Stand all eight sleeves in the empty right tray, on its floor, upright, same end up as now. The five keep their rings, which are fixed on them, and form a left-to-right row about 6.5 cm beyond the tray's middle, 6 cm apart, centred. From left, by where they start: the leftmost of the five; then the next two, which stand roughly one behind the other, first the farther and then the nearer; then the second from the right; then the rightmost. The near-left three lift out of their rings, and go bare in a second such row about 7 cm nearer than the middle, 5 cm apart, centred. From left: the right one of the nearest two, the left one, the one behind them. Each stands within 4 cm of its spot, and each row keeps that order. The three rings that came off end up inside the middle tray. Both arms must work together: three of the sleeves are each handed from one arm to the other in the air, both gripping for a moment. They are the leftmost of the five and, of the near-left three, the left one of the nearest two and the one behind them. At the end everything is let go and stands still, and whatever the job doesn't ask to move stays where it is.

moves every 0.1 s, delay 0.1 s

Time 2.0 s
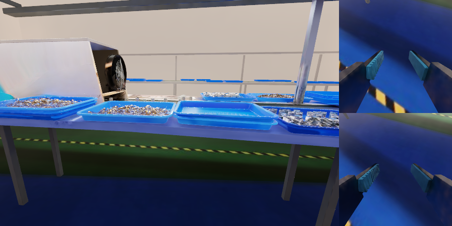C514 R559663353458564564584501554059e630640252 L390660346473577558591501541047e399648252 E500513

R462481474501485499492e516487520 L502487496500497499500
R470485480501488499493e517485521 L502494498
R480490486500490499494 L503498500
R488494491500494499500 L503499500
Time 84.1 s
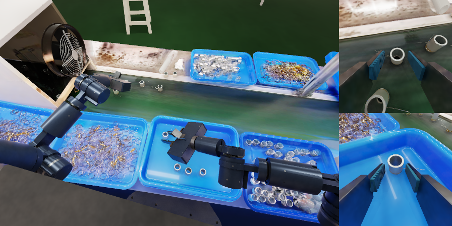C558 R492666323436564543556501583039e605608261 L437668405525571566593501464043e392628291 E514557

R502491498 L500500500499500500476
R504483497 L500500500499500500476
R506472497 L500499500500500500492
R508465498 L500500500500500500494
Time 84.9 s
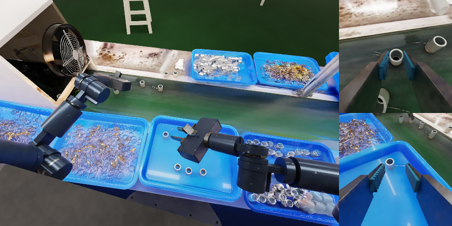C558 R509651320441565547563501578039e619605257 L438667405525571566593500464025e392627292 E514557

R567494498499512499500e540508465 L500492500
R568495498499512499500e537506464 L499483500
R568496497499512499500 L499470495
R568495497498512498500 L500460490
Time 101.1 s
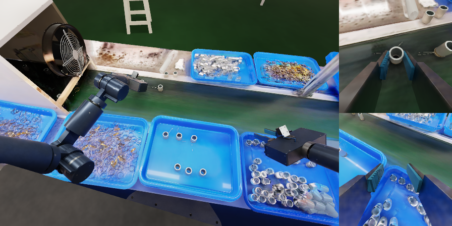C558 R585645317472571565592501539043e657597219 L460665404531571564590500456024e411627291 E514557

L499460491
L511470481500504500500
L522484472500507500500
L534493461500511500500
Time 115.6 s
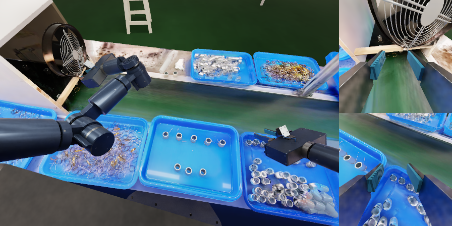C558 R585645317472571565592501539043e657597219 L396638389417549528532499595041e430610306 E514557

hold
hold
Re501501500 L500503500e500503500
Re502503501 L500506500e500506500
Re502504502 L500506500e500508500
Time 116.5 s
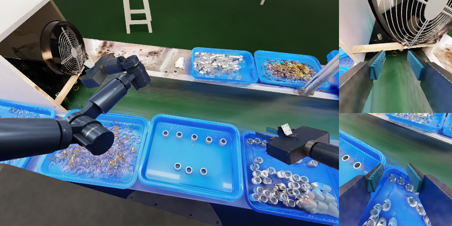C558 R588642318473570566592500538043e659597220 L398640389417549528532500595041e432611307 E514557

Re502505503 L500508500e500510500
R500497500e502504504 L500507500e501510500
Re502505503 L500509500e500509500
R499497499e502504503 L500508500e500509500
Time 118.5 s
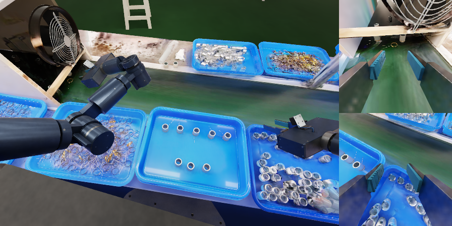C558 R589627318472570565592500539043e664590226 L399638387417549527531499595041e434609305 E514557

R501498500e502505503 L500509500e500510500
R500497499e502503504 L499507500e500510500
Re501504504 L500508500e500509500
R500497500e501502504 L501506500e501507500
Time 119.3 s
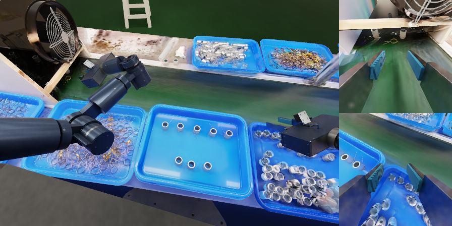C558 R589621319472571565592500540043e664587229 L397637387417549526530500595041e433608305 E514557

Re501502501 L500504500e500505500
Re501501501 L500503500e500504500
Re501501502 L500503500e500504500
Re501502502 L500503500e500505500
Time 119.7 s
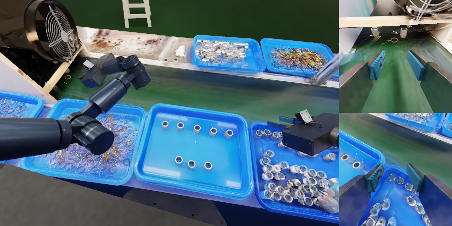C557 R589616318473571566592500538043e663583228 L399634389417549527531500595041e433605307 E514557

Re501502502 L500503500e501506500
Re501502501 L500503500e500505500
Re501502501 L501503500e500504500
Re501502502 L500503500e500505500
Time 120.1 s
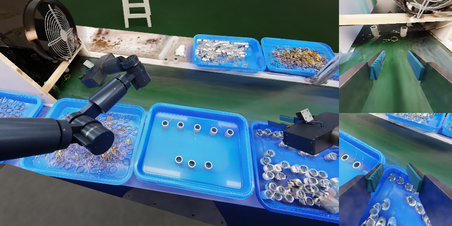C557 R589615318473571566592500538043e663582228 L399633389417549528531500595041e433605307 E514557

Re501501502 L500502500e501506500
Re501502501 L500504500e500504500
Re500501501 L500503500e500504500
Re501501502 L500503500e500504500
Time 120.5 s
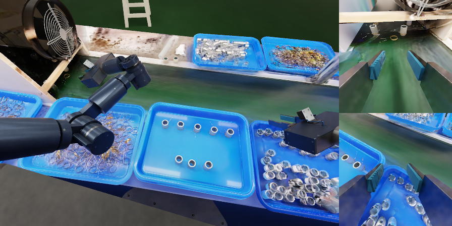C558 R590613317473571566592500538043e664580228 L400632388417549528531500595041e434603305 E514557

Re501502502 L500503500e501505500
Re501502502 L500503500e501506500
Re501502502 L501502500e501506500
Re500503501 L500502501e500504500
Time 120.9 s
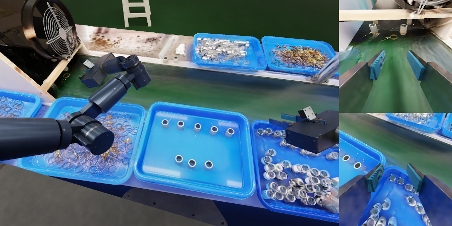C558 R590612318473570566592500539043e664580228 L400632388417549528531500595041e434603305 E514557

Re500500500 L500501501e500502500
Re501500501 Le500502500
Re501500500 Le500502499
Re501500500 Le500502499
hold
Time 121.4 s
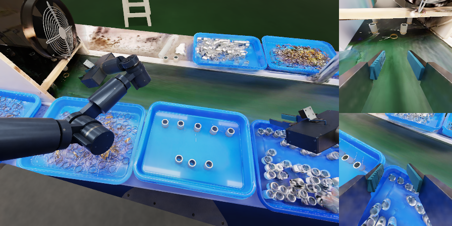C558 R590611317473570566592500539043e664579228 L400632388417549528531500595041e433603306 E514557

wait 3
L492502501500500502500
L486503503501499504500
L476506505501497506500
L468507507502496508500
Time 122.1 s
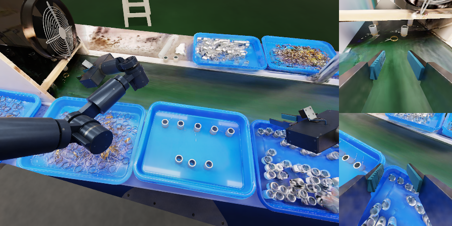C558 R590611317473570566592500539043e664579228 L394634389414544526529501596041e431603307 E514557

L468505507502497506500
L471504507500499504500
L475503506
L478503505
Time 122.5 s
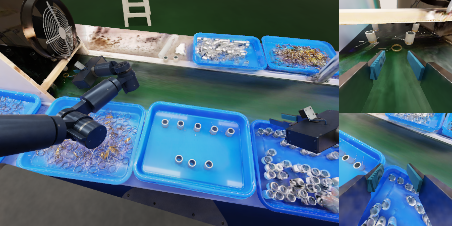C558 R590611317473570566592500539043e664579228 L381635392411537525527501596041e425603309 E514557

L484503504
L488502503
L494501502
hold
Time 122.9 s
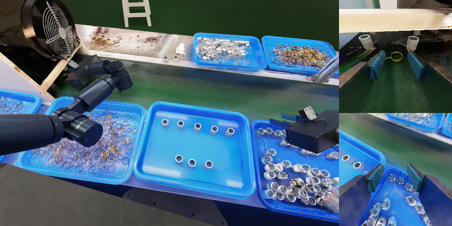C558 R590611317473570566592500539043e664579228 L376635393411537525527501596041e421604310 E514557

hold
hold
L495502501
L491504503501499499500
L491505503
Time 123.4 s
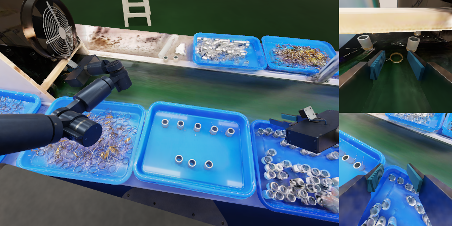C558 R590611317473570566592500539043e664579228 L374636394411538524526500596041e421604310 E514557

L493505502
L496503501
L500500500
L500500500
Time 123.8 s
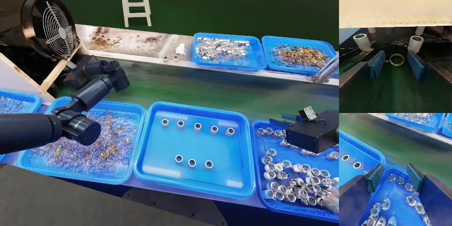C558 R590611317473570566592500539043e664579228 L372636394411538524526500597041e420604311 E514557

L497502501
hold
hold
hold
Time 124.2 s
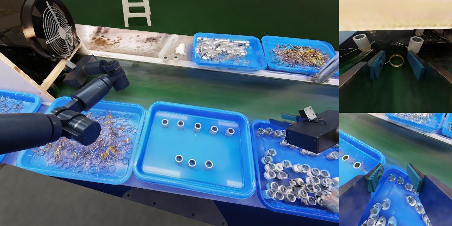C558 R590611317473570566592500539043e664579228 L372637394411538524526500597041e420604311 E514557

hold
L500500500500500500479
L500500500500500500479
L500501500500500500494
L500501500500500500494
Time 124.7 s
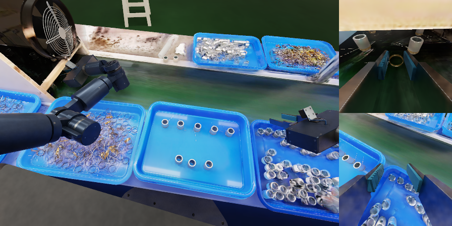C558 R590611317473570566592500539043e664579228 L372637394411538524526500597027e420604310 E514557

L500500500500500500494
L500501500500500500504
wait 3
L505497498
L510493497
L522494494
L532496492
L536497488499502497500
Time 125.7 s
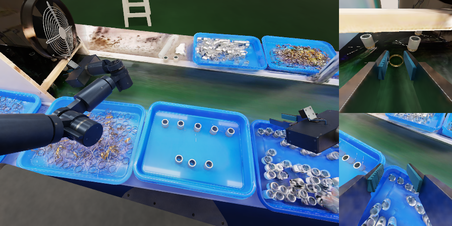C558 R590611317473570566592500539043e664579228 L380635392411538524525500597027e424604309 E514557

L537496486498503495500
L534496484498504493500
L530496484497506491500
L521498488497504493500
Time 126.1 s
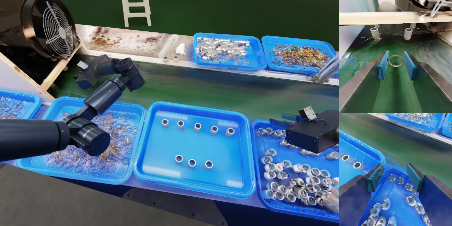C558 R590611317473570566592500539043e664579228 L395632386417548528532500595027e430606304 E514557

L512500492499502495500
L506500497
L501501499e496502502
Le495501502
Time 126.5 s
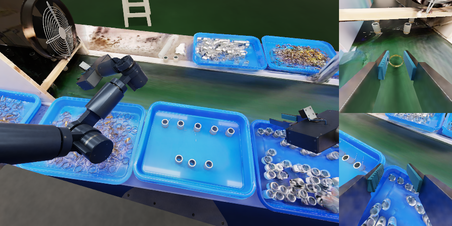C558 R590611317473570566592500539043e664579228 L399631384420552530535500594027e433608301 E514557

hold
hold
R500493500e500493499 L500493500e500493500
R500486500e500486499 L500486500e500486501
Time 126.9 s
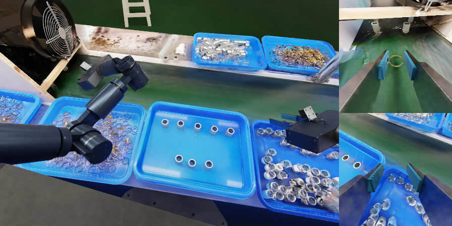C558 R590610317473570565592500539043e664578228 L399631384420552530535500594027e432606301 E514557

R500482500e500482499 L500482500e500482501
R500482500e501482499 L500483500e500483501
R500482500e501482499 L500483500e500483501
R500483500e500483499 L500482500e500482501
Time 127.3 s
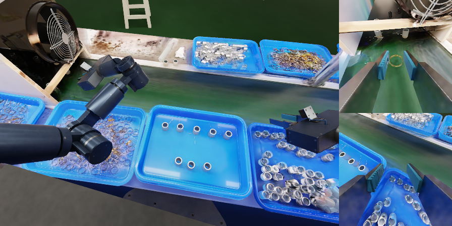C558 R588614319472570565592500540043e664582231 L397635383420552529533500594027e431611300 E514557

R500483500e500483499 L500482500e500482500
R500482500e500482499 L500482500e500482500
R500482500e501482500 L500482500e500483501
R500482500e501482500 L500482500e500483501
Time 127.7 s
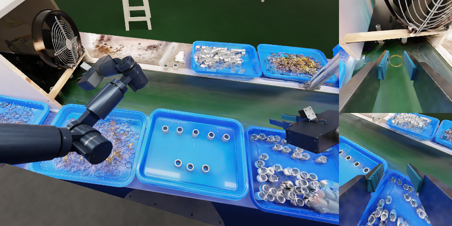C558 R590615319472570565592500539043e664584230 L398636384420552529534500594027e432612301 E514557

R500482500e500483499 L500483500e500482500
R500482500e500483499 L500483500e500482500
R500482500e501482499 L500482500e500483500
R500483500e501482499 L500482500e500483500
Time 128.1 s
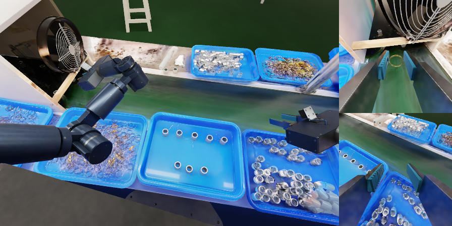C557 R591615320472570565592500539043e666584232 L400636385420552529534500594027e433612303 E514557

R500483500e500483499 L500482500e500482500
R500484500e500485499 L500484500e500484500
R500491500e500491499 L500491500e500492500
R500498500e500498498 Le499496500
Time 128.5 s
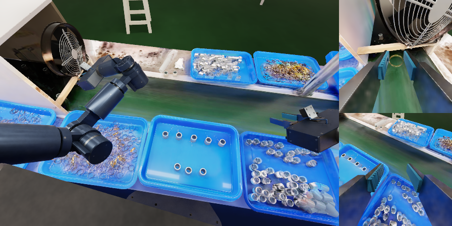C557 R591613320473570566592500538043e665582231 L400635386420552530535500594027e433611303 E514557

Re499499497 Le499496500
Re499499497 Le499496500
Re499499497 Le499496500
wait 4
L502502493499501499500
L504505485499502498500
L508511468498504496500
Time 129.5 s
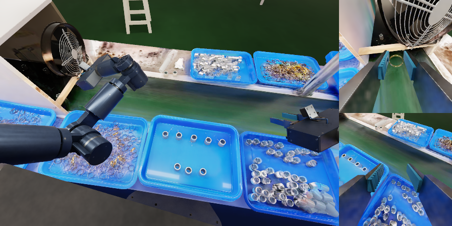C557 R591613320473570566592500538043e665582231 L400635384421553530536500593027e433614299 E514557

L511516453497506493500
L513521444496507492500e492529451
L514523440495508492500e488527449
L514522441495508492500
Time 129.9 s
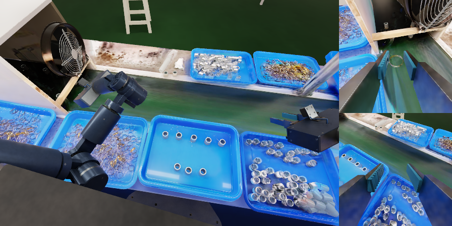C557 R591613320473570566592500538043e665582231 L407642361432564536546500589027e432624280 E514557

L513522441495507492500
L511521450495506494500
L508519458496505495500e486508465
L505522477498503497500e483507477
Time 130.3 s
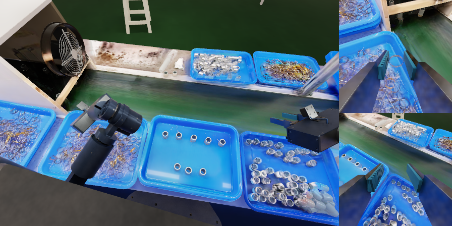C557 R591613320473570566592500538043e665582231 L412650340442572538554500584027e428630262 E514557

L502529491
L500522497
L500513499
L500506500e492501502
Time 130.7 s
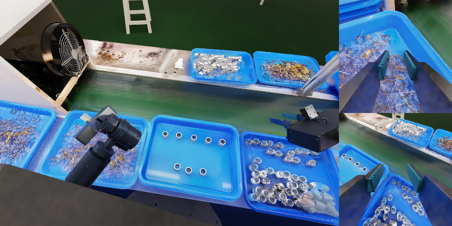C557 R591613320473570566592500538043e665582231 L412660337443573538555500584027e424632256 E514557

Le494501504
hold
hold
hold
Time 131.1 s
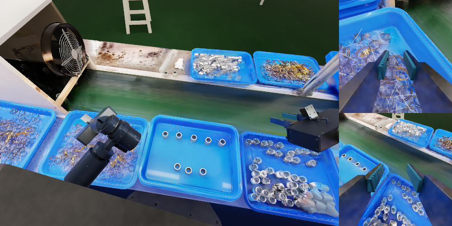C557 R591613320473570566592500538043e665582231 L412660337442573537555501584027e422632256 E514557

L500499500500500500514
L500499500500500500510
hold
hold
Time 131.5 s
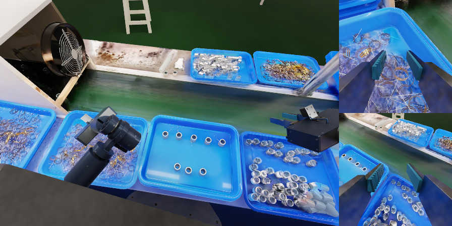C557 R591613320473570566592500538043e665582231 L412660337442573537555501584037e422632256 E514557

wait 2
L502491498
L504483497
L506474498
L508467499500501499500
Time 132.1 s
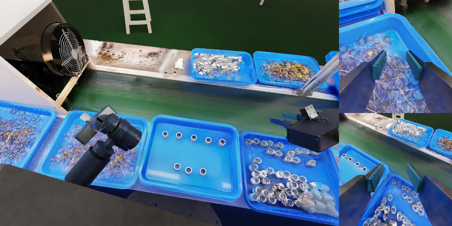C557 R591613320473570566592500538043e665582231 L413654336442572537555501583037e425631259 E514557

L520475511500504499500
L531485522500507500500
L539486528500509500505
L544486531500510499505
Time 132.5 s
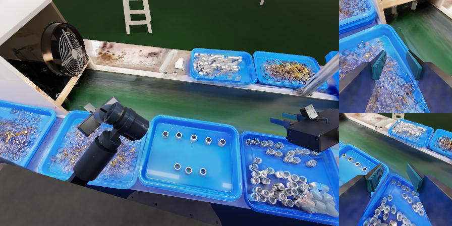C557 R591613320473570566592500538043e665582231 L425645344446573542562501578040e432628267 E514557

L538488527500508499500
L530490522501506500500
L519493514501504500500
L511496508500503499500e498497514
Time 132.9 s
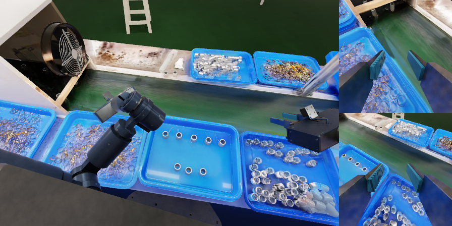C557 R591613320473570566592500538043e665582231 L438641353451573548570500571042e439624274 E514557

L505498504e495499512
L501498501
hold
hold
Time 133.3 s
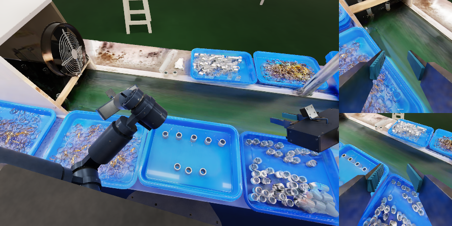C557 R591613320473570566592500538043e665582231 L440641354453574548572500570042e439624277 E514557

hold
hold
hold
hold
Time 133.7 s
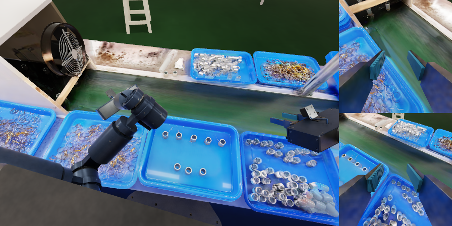C557 R591613320473570566592500538043e665582231 L440641354453574548571500570042e439624277 E514557

hold
hold
hold
hold
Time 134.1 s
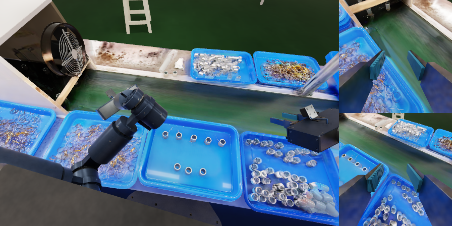C557 R591613320473570566592500538043e665582231 L440641354453574548571500570042e439624277 E514557

hold
hold
hold
hold
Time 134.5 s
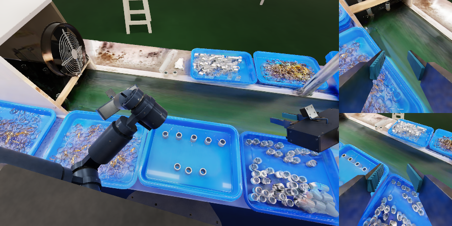C557 R591613320473570566592500538043e665582231 L440641354453574548571500570042e439624277 E514557

done
